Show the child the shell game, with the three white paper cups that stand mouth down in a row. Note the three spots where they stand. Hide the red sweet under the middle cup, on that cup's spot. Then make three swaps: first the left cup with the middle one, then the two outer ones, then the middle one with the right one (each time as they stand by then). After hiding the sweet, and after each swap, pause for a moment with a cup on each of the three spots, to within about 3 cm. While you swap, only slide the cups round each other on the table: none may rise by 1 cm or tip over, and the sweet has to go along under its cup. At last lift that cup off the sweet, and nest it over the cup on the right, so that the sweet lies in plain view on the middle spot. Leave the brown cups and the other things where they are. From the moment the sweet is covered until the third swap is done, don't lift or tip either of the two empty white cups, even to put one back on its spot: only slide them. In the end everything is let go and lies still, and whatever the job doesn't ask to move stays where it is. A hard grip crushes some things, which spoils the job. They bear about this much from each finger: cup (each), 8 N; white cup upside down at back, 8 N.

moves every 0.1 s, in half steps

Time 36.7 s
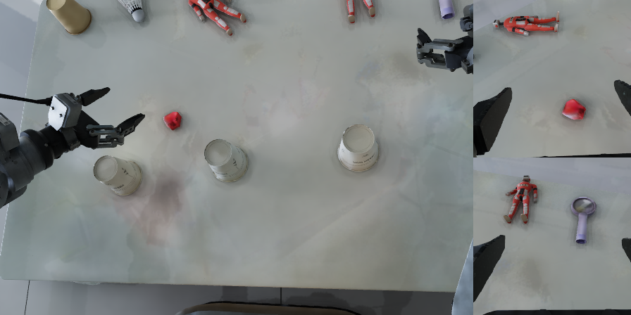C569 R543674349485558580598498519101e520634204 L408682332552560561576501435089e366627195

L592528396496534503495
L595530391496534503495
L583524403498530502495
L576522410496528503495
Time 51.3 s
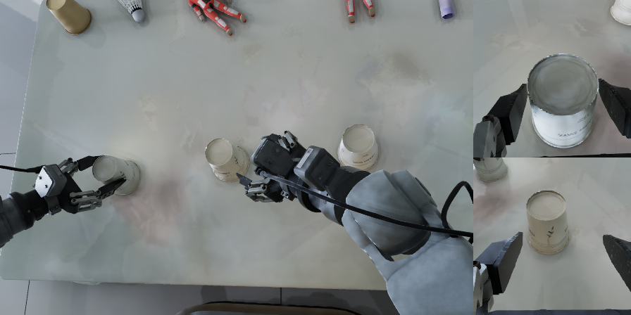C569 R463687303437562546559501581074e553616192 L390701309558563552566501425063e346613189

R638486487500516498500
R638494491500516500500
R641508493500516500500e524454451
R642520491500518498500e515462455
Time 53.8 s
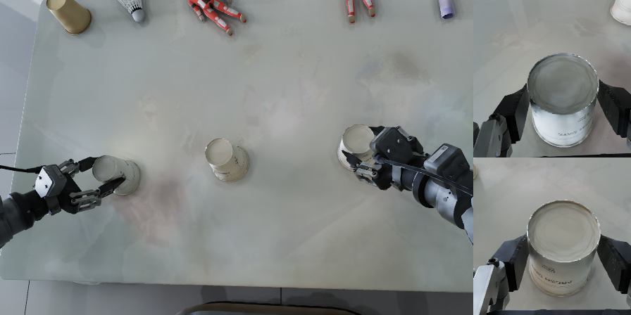C569 R504702311448563558574500567058e556612188 L390702309558563552566501425057e346613189

R498502498500500500495
R480502489
R462500480500496500500
R427502461498492500500 L489500486
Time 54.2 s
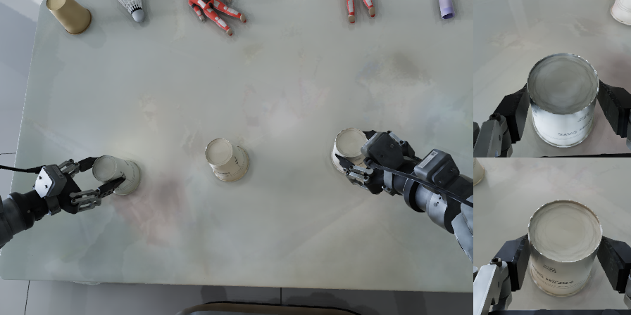C569 R499702309447563557573500568056e555613187 L390701309558563552566501425057e346612188

R409502454498490500500 L479500471
R387500442498488502500 L463502447
R380500439500488502500e465514469 L452502433
R375500433498488502500e461516470 L445504424
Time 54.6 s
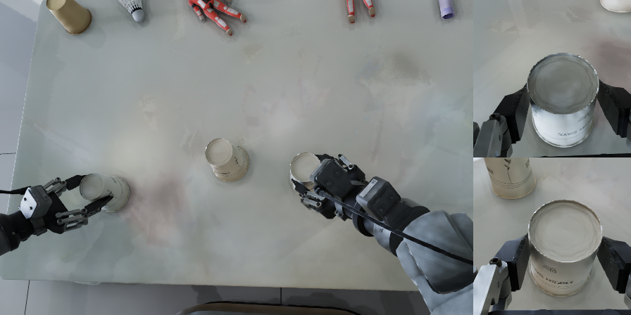C569 R478702299443562553568500574056e550615183 L383701299558562552566501425057e344607182

R376500435498488502500 L443502422
R378498437500488500500 L450504433
R376498437498488500500 L461504446
R372498448498484502500 L474502466
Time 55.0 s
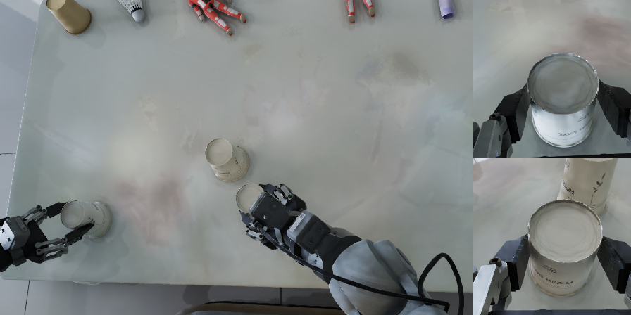C569 R453702287438563548561500579056e543619180 L374702287558563552566501425057e343601176

R370498465498480502500 L482502477
R372498501500478500500 L492500489
R375500527500478500500 L497500494
R380500546500478500500
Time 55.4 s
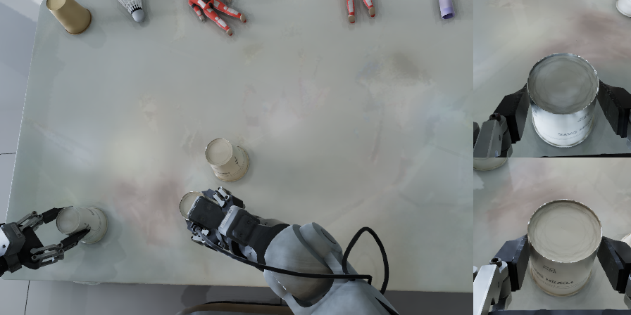C569 R427702287432563537548501588056e532628191 L373702285558563552566501425057e342600175

R383500552500478500500
R384500558502478500500e428538603
R384502558502478500500
R393504552500482500500
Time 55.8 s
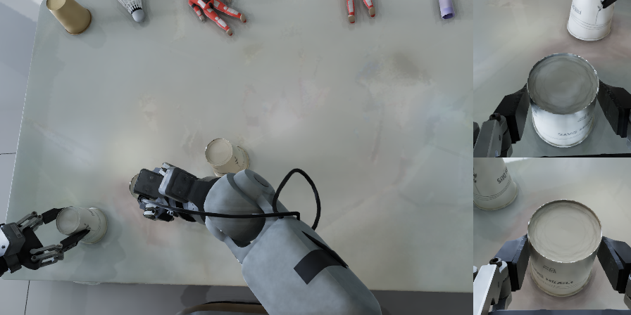C569 R402701298426562526534501594056e518635211 L373702285558563552566501425057e342600175

R403504549500482498500
R423506539500484498500e455498597
R439506534500488498500e470492586
R465510522501492496500
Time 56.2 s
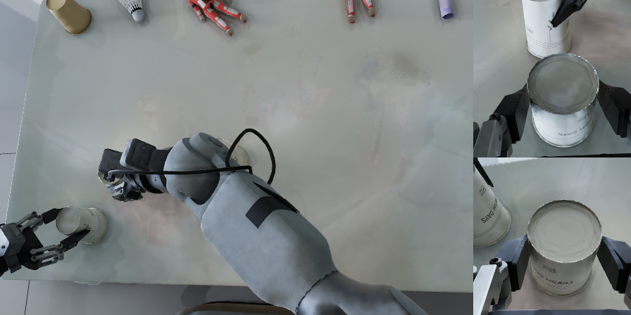C569 R387702305424562519524501597056e509635228 L373702285558563552566501425057e342600175

R476504512
R491502506
Re509496515
Re510496513
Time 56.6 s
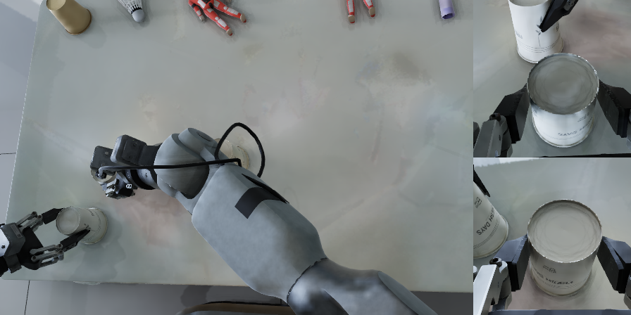C569 R384701306424562518523500597056e507635232 L373702285558563552566501425057e342600175

R504504501
R504504501
R504502501
hold
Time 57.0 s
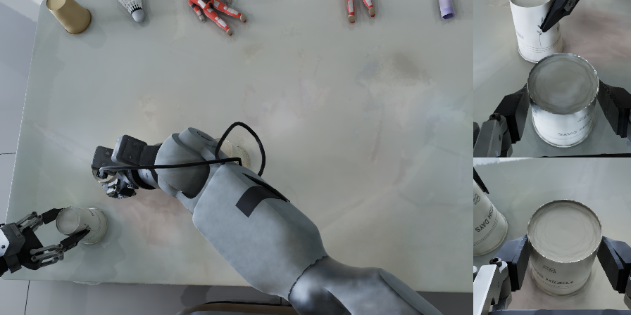C569 R385702306424563518523500597056e507634232 L373702285558563552566501425057e342600175

hold
hold
hold
R500500500500500502519
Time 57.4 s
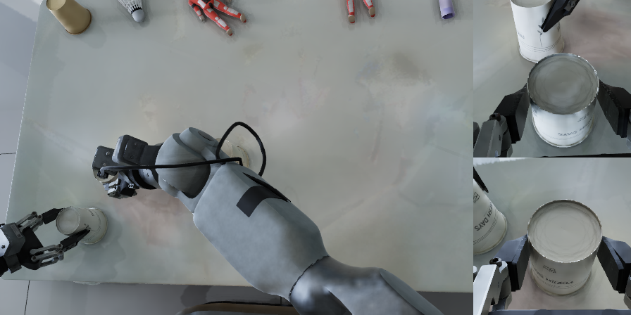C569 R385702306424563518523500597058e508634232 L373702285558563552566501425057e342600175

R500500500500500502519
R517478495500500500514
R535458492e555492503
R565430489e588488492 L520500499
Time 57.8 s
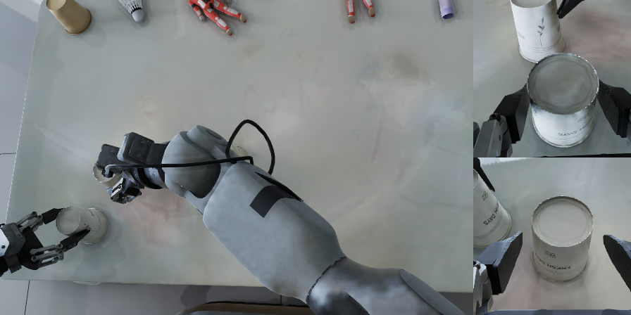C569 R391697305425563518524501597074e515633231 L373702285558563552566501425057e343600174

R591418485502502502500 L542500495
R614436491502508502500 L580500491
R627462493502510502500 L604500489
R637482496500512502500 L626500491499504496500
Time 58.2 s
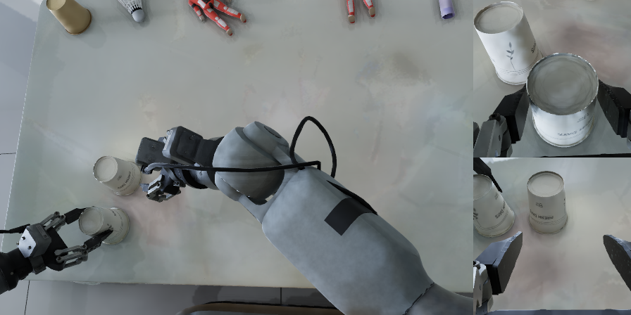C569 R416688303426563522530501596074e535629222 L388702284557563552566502425057e347601171

R637486497500514502500 L635498496499508496500
R637488497502514502500 L640498501500512498500
R637488497502514502500 L641498505500514498500
R642492499500514500500 L641498507500514498500
